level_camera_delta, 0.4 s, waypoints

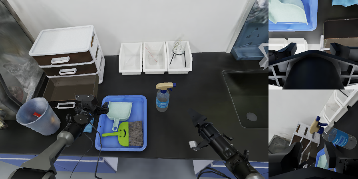R 187 620 313, -45 7 89, 40 91 13, 44. L -258 708 431, 6 60 80, -100 1 7, 84. Camera 852, -7 81 59, 100 9 0

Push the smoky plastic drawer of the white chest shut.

R500500500500500500501 L373537500514449506501
